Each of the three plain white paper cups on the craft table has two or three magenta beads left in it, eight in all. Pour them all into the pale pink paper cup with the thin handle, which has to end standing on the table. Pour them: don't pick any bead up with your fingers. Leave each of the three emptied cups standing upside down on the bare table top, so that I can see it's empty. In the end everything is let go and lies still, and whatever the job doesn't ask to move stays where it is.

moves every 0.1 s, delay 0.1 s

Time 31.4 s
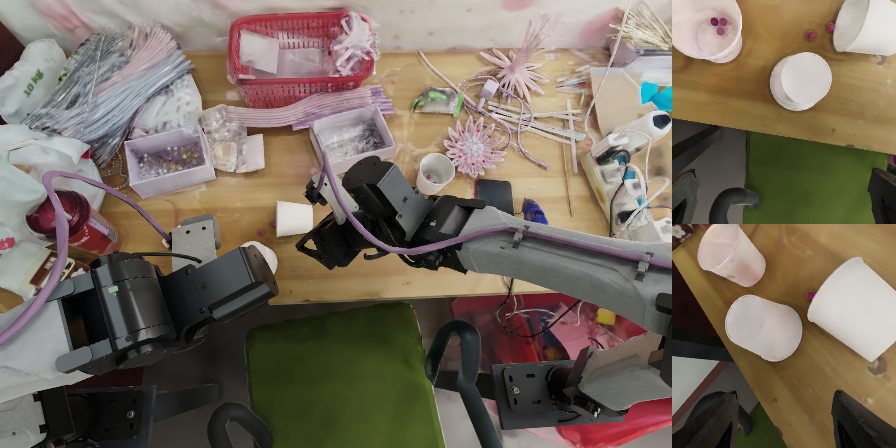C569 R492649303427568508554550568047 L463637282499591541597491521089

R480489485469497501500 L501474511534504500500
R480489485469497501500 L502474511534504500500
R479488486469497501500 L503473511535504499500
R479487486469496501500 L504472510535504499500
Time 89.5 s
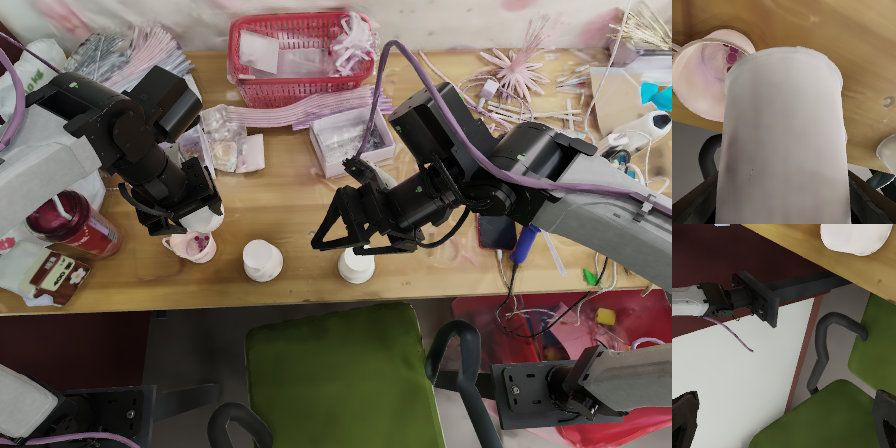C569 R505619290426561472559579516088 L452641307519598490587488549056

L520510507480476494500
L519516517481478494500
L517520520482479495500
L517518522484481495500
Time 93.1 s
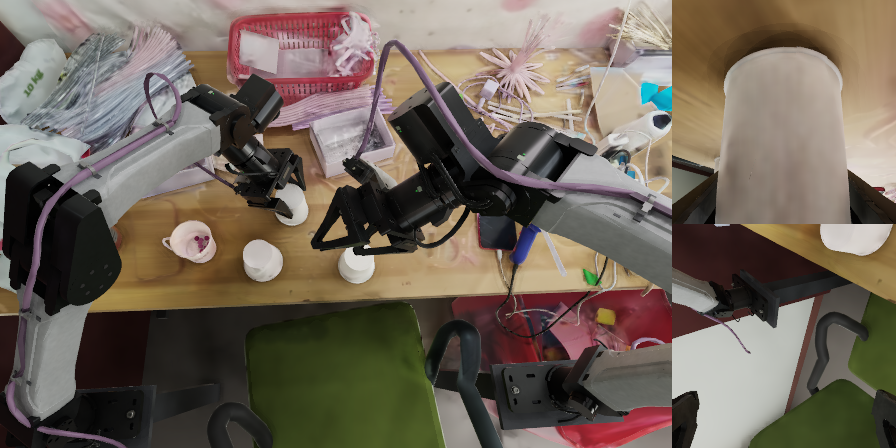C569 R505619290426561472559579516088 L486665325550584479537502593056

L499496500
L500497501
L500497501
L500496502
L500496502
L500496501
L501501502
L502507503502500499500
L501509503
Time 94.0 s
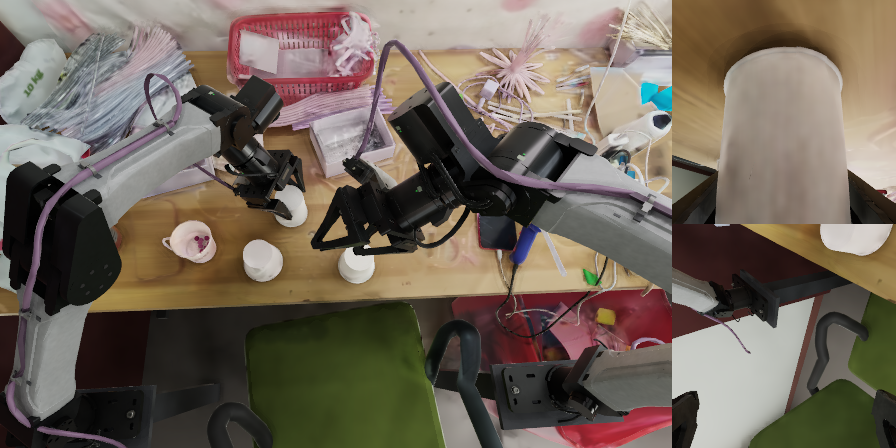C569 R505619290426561472559579516088 L486665325550584478537503593056

L501511503502500500500
L500511502501500500514
L500511502501500501508
L500507501500500501530
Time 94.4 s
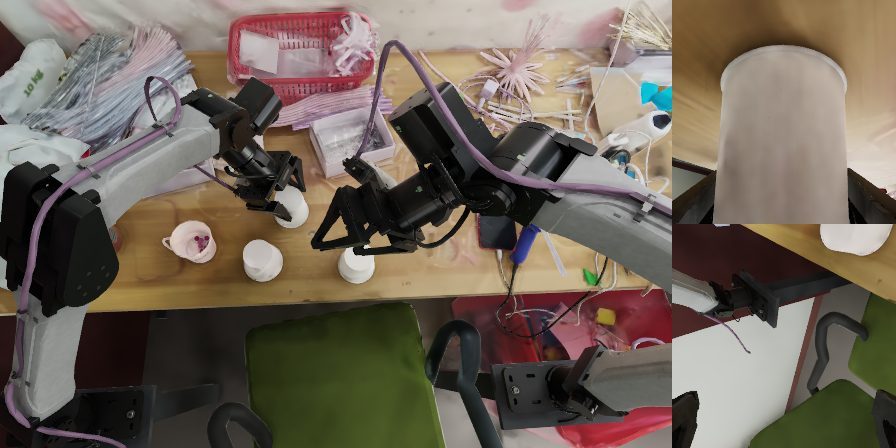C569 R505619290426561472559579516088 L486666324550584478537502593063

L500502501501500501524
L497494500500501501515
L493486499
L488474503502501502500
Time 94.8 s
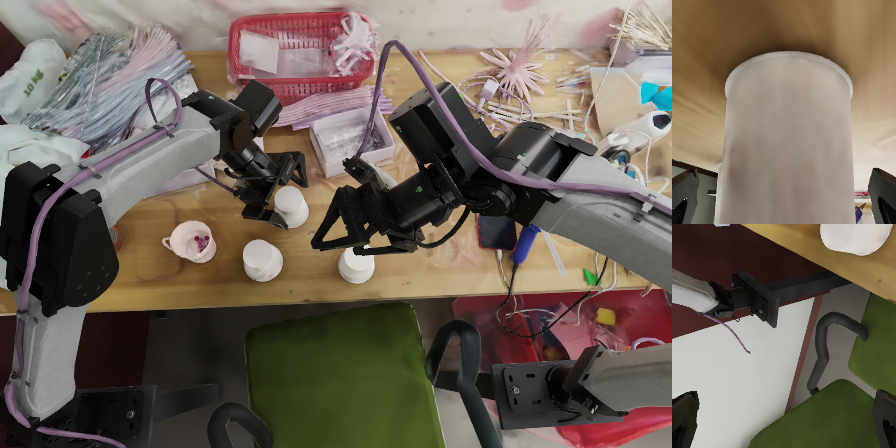C569 R505619290426561472559579516088 L485667324550584477537503593089

L485461508506502502500
L478453508510502504500
L469451505513502507500
L461456493514503512500
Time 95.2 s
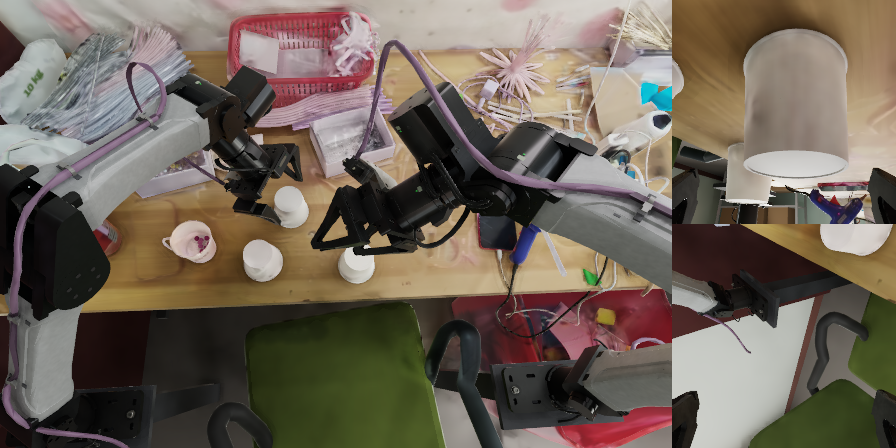C569 R505619290426561472559579516088 L482657324548585479538501593089

L457463483514504516500
L455475476512505518500
L456484476512505519500
L463491481510504516500
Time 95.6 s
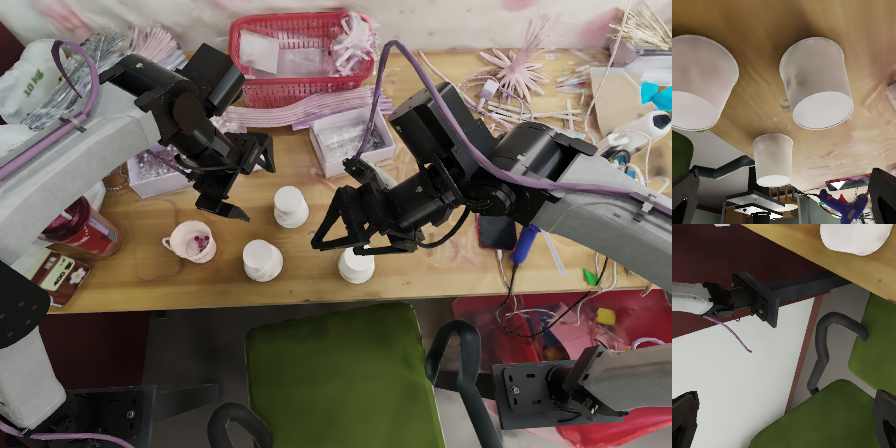C569 R505619290426561472559579516088 L471644319538592490540494592089

L465496480510504516500
L466498478510505516500
L467499478510505516500
L472497482511505513500
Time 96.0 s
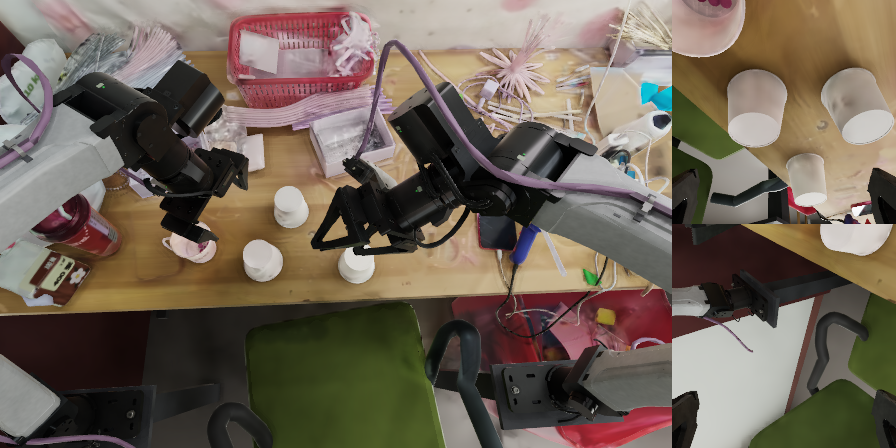C569 R505619290426561472559579516088 L460641309525597494543494590089

L477498486510504511500
L481500489508504509500
L485500494508503508500
L488500497507503507500
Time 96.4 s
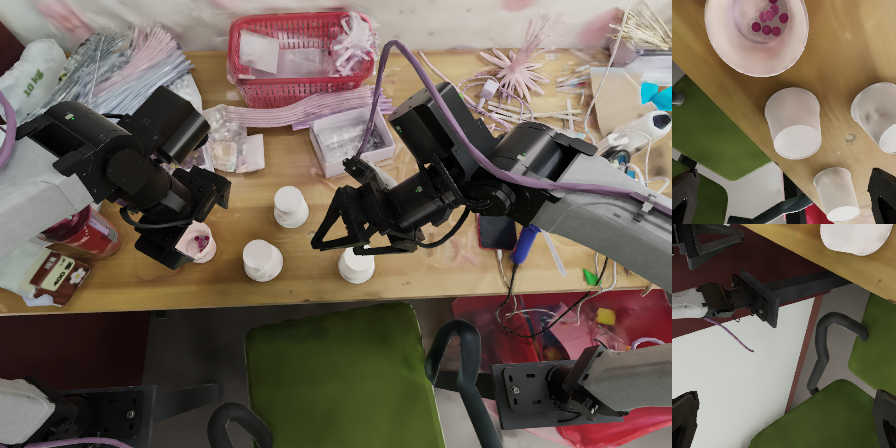C569 R505619290426561472559579516088 L454640301516599499547493588089

L490500499506503506500
L492501500505503505500
L493503500504503505500
L493504499504503505500
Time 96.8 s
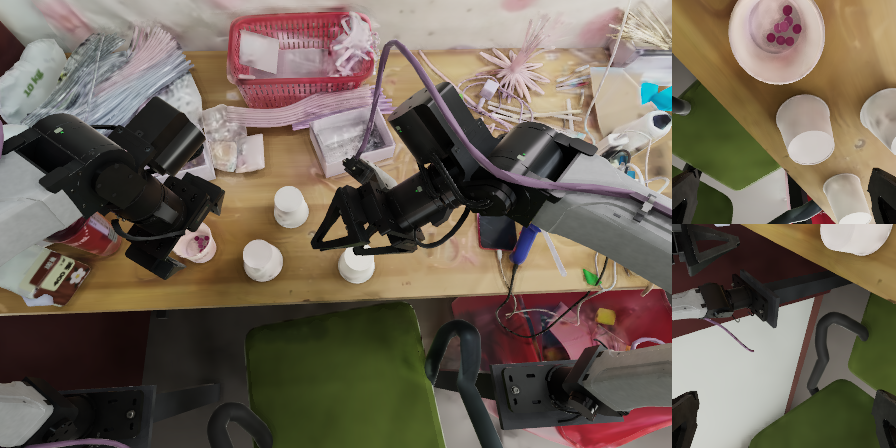C569 R505619290426561472559579516088 L451640299513599501548493587089

L494504498504503505500
L494503499504503505500
L496502503504503504500
L497501505504502503500
